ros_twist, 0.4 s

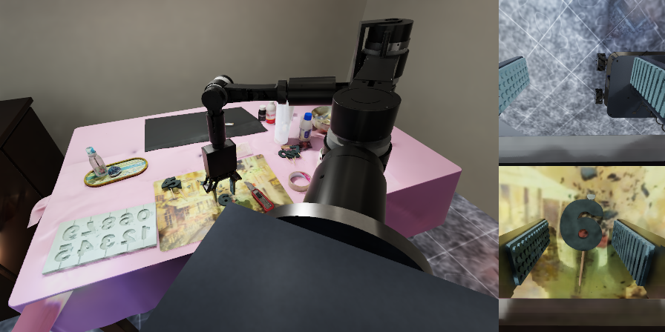R 389 -514 36, 0 1 -100, -57 -82 0, 57. L 367 432 181, 0 1 -100, -1 -100 -1, 84. Base. Head -65 40. Camera 72 -51 642, 32 -68 -65, -91 -42 -1

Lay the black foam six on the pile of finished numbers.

right_twist: {linear: {x: -0.001, y: -0.002, z: -0.013}, angular: {x: 0.00, y: 0.00, z: 0.00}}
right_gripper: {position: 0.060}
left_twist: {linear: {x: 0.000, y: 0.000, z: 0.000}, angular: {x: 0.00, y: 0.00, z: 0.00}}
left_gripper: {position: 0.084}
cmd_vel: {linear: {x: 0.000, y: 0.000}, angular: {z: 0.000}}
head: {pan: 0.00, tilt: 0.00}
